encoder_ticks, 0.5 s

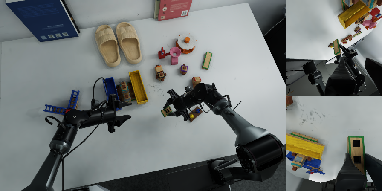R joints 10 97 -57 36 54 58, 284 -137 85, -3 49 -87, -93 -34 -16, 31. L joints -18 90 -59 -64 50 -42, 296 37 181, 15 -79 -59, 81 -24 53, 47. Camera 118 13 930, 29 -6 -96, -19 -98 0
2162,3149,1404,2456,2660,2709,31,1838,3070,1380,1316,2617,1573,47

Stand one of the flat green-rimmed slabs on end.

2223,3159,1347,2142,2588,2856,17,1841,3064,1385,1323,2597,1581,47
